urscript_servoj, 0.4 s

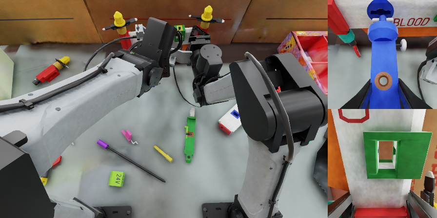R joints 11 126 60 67 7 -90, 564 -115 139, 100 7 1, -1 0 100, 62. L joints -28 101 71 -19 -22 -23, 440 37 143, 72 4 -69, 6 -100 1, 30. Camera 80 6 553, 43 -1 -90, -3 -100 0
servoj([0.1837, 2.1990, 1.0431, 1.1688, 0.1182, -1.5732]) # right
rq_move(94) # right
servoj([-0.4835, 1.7582, 1.2458, -0.3300, -0.3795, -0.4077]) # left
rq_move(178) # left

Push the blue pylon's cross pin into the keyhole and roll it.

servoj([0.1819, 2.1990, 1.0434, 1.1682, 0.1133, -1.5728]) # right
rq_move(199) # right
servoj([-0.4758, 1.7757, 1.2789, -0.3545, -0.3830, -0.4054]) # left
rq_move(255) # left
